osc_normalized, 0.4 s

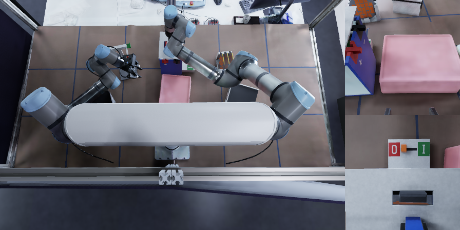R 645 -5 309, 0 1 -100, -100 5 0, 23. L 434 205 302, -6 -57 -82, -99 11 0, 52. Camera -141 -15 1607, 21 1 -98, -1 -100 -1

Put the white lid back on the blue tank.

[-0.001, -0.004, -0.036, 0.000, 0.000, 0.000, 1.00, 0.000, 0.000, 0.000, 0.000, 0.000, 0.000, -0.18]
